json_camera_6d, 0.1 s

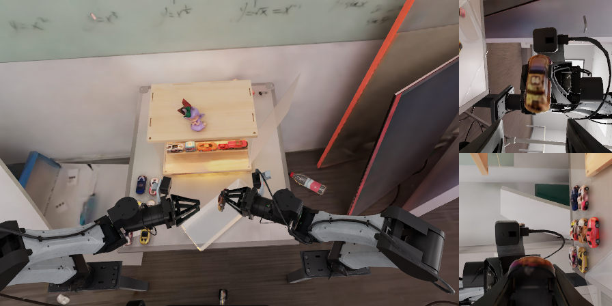R -9 126 811, -92 -24 30, 15 49 86, 28. L -99 151 792, 95 -19 24, 12 -49 -86, 46. Camera 956, 1 -47 -88
{"right": {"position": [-0.009, 0.126, 0.811], "rotation": [0.354, -0.838, 0.416, 0.151, 0.490, 0.858], "gripper": 0.028}, "left": {"position": [-0.099, 0.151, 0.792], "rotation": [-0.281, -0.849, 0.448, 0.119, -0.494, -0.861], "gripper": 0.046}}

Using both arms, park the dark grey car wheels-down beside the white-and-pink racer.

{"right": {"position": [-0.004, 0.092, 0.789], "rotation": [0.470, -0.774, 0.423, -0.015, 0.472, 0.881], "gripper": 0.018}, "left": {"position": [-0.082, 0.128, 0.768], "rotation": [-0.298, -0.843, 0.448, -0.006, -0.467, -0.884], "gripper": 0.047}}
